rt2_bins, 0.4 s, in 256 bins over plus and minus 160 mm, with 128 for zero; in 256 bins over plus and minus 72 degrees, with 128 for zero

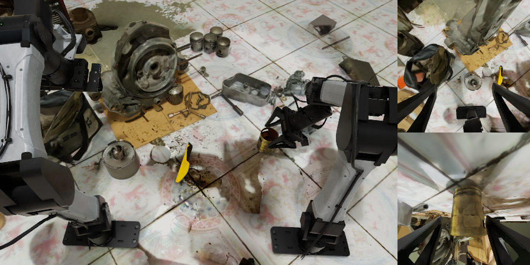R 314 -203 63, 1 64 -77, -100 -1 -2, 79. L 273 321 305, 44 -1 -90, -2 -100 0, 98. Camera -210 10 801, 58 2 -81, 4 -100 0

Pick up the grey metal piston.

0 128 129 127 128 128 128 52 128 128 128 128 128 128 0
